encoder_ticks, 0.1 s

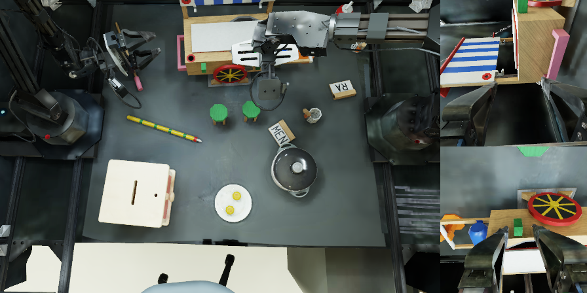R joints -15 14 5 -10 66 -105, 142 -59 124, 17 3 -98, -9 100 1, 31. L joints 70 23 74 53 -95 96, 199 215 121, 28 -96 0, 0 0 -100, 59. Camera -239 26 818, 22 1 -97, 2 -100 -1
1881,2209,2108,1934,2802,858,31,2844,2311,2889,2656,971,3142,59

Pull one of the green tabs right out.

1874,2227,2115,1930,2789,866,30,2843,2311,2889,2656,971,3142,60
